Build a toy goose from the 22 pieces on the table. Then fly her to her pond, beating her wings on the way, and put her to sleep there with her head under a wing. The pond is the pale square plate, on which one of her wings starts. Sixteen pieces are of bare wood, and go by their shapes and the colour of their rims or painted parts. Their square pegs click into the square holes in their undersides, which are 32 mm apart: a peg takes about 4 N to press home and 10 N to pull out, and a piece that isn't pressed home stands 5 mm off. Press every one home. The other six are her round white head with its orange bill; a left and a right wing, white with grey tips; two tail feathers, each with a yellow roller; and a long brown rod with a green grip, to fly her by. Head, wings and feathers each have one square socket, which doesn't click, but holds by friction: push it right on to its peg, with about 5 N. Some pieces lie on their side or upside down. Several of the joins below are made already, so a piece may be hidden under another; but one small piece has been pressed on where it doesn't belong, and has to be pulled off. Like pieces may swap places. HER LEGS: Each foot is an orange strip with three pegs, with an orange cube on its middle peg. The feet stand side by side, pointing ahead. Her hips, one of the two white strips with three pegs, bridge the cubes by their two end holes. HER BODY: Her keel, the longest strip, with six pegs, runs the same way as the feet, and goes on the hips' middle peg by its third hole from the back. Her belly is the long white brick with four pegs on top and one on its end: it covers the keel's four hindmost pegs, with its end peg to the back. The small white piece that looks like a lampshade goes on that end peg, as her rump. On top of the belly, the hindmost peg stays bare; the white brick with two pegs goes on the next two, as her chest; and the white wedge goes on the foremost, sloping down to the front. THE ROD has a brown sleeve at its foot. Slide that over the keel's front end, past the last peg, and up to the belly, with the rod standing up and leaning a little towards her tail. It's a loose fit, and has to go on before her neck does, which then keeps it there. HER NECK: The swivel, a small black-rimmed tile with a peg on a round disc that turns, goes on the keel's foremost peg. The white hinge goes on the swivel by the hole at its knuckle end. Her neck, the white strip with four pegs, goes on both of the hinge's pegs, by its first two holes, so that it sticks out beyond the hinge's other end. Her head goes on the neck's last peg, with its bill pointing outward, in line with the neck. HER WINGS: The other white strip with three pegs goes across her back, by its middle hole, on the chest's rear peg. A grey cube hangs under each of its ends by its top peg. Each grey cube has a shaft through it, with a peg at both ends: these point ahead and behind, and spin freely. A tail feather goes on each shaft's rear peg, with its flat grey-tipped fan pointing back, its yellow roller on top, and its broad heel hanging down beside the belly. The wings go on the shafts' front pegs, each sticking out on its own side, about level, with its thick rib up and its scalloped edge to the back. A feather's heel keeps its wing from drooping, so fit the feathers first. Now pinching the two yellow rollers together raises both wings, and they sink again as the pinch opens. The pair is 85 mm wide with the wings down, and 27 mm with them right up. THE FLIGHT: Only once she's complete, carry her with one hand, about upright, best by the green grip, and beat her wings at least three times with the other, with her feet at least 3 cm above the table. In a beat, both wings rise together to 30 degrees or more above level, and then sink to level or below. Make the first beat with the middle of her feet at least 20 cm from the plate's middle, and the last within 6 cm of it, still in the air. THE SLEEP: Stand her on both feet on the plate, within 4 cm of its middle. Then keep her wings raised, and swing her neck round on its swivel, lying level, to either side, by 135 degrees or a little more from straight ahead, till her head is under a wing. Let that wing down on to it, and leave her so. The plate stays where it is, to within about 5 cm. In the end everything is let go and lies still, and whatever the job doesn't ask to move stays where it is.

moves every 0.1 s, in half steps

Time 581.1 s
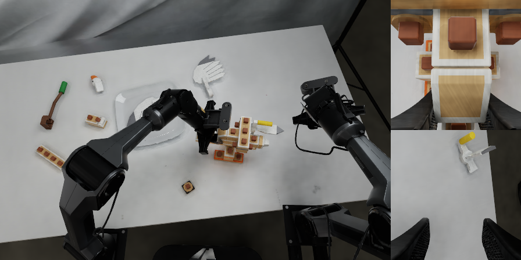C566 R583669327550584522586450495048 L510686322547588493483501401031

R530504503479466472500
R528502505479466474500
R527502507477466473500
R525502507477468473500
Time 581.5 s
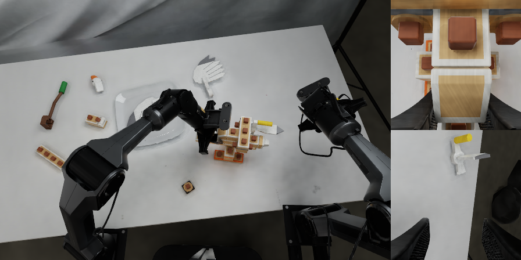C566 R587670327558578523577438518048 L510686322547588493483501401031

R523502507475468473500
R523502507475468475500
R523502509475468475500
R523504509473468475500
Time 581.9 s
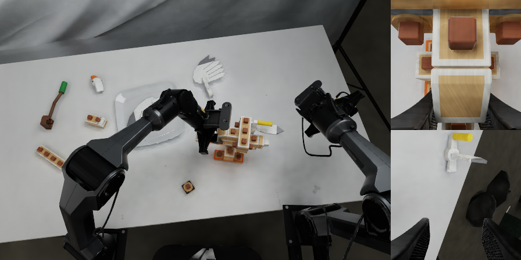C566 R591671328564573523562433541048 L510686322547588493483501401031

R521504510473470475500
R519504510473470475500
R519504510473470475500
R519504512471470475500
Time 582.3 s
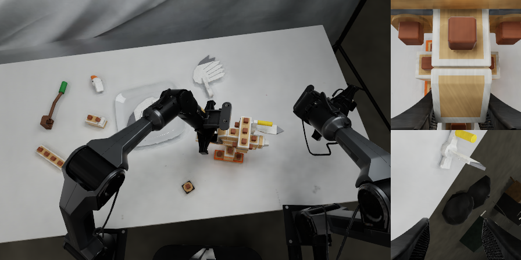C566 R594672329570568524544434561048 L510686322547588493483501401031

R517504514471470475500
R516504516471472475500
R514506516468472476500
R514508516468472476500
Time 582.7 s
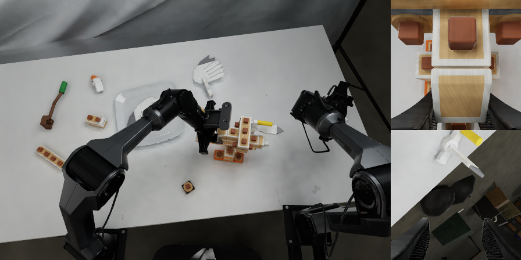C566 R597674331574562525523441577048 L510686322547588493483501401031

R514510518468472476500
R512510521468472476500
R510512523468474476500
R507516527466474478500
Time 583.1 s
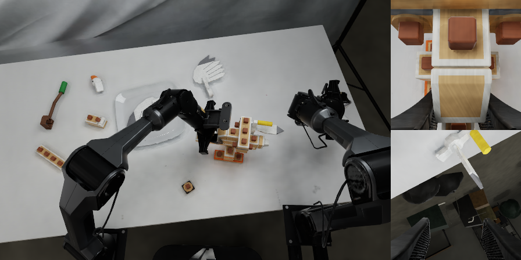C566 R599677334578557526503455589048 L510686322547588493483501401031

R507518529466476478500
R507520531468476478500
R507520533468476478500
R505518533470478481500
